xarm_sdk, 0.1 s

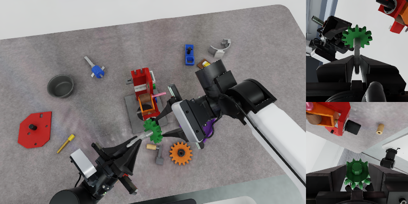R 296 -41 250, -6 82 -57, -89 -30 -34, 40. L 264 26 273, 62 -78 12, 75 54 -37, 10. Camera 162 1 748, 38 -6 -92, -16 -99 0
right.set_servo_cartesian([296.4, -41.4, 249.5, -149.0, 48.5, -47.1])
right.set_gripper_position(367)
left.set_servo_cartesian([264.0, 25.6, 272.5, -72.4, 67.2, -125.1])
left.set_gripper_position(90)

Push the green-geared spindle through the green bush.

right.set_servo_cartesian([296.6, -40.5, 249.2, -148.4, 48.5, -46.7])
right.set_gripper_position(374)
left.set_servo_cartesian([263.9, 25.6, 272.5, -72.5, 67.2, -125.1])
left.set_gripper_position(0)
